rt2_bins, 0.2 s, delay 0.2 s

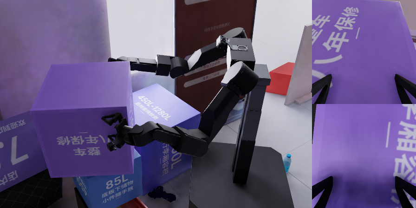R 665 79 953, 25 97 4, 8 2 -100, 99. L 563 486 940, 91 -39 -13, 17 6 98, 100. Camera 202 1562 1825, 12 -82 -56, -99 -14 0

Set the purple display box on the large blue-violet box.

0 133 117 126 126 131 122 2 126 127 131 127 128 128 2
